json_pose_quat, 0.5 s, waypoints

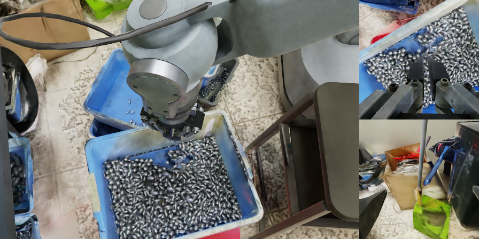R 412 -322 523, 92 27 -28, 28 -96 -2, 101. L 381 557 532, -1 -9 -100, -99 17 -1, 7. Camera 365 824 1121, 1 -46 -89, -100 -6 2
{"right": {"position": [0.412, -0.322, 0.523], "rotation": [0.092, -0.792, -0.107, -0.594], "gripper": 0.101}, "left": {"position": [0.381, 0.557, 0.532], "rotation": [0.031, 0.643, -0.765, 0.032], "gripper": 0.007}}

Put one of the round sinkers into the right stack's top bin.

{"left": {"position": [0.388, 0.479, 0.548], "rotation": [0.027, 0.691, -0.722, 0.030], "gripper": 0.000}}
